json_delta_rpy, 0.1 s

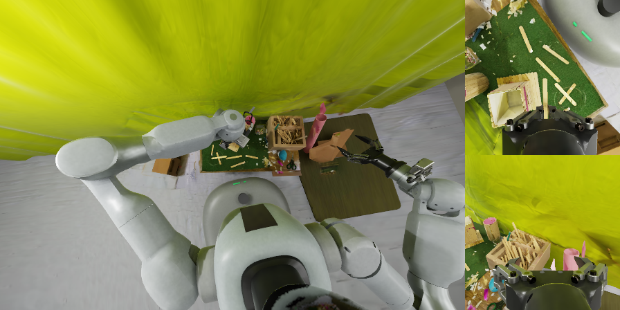R 299 -466 276, 77 29 -57, 37 -93 2, 97. L 399 49 151, 5 6 -100, -73 69 0, 7. Camera 210 53 899, 17 -3 -98, -16 -99 0

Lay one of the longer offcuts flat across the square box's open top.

{"left": {"position": {"x": 3.0, "y": 8.1, "z": -0.8}, "rotation": {"roll": -0.1, "pitch": 0.0, "yaw": 1.7}, "grip": 0.04}}
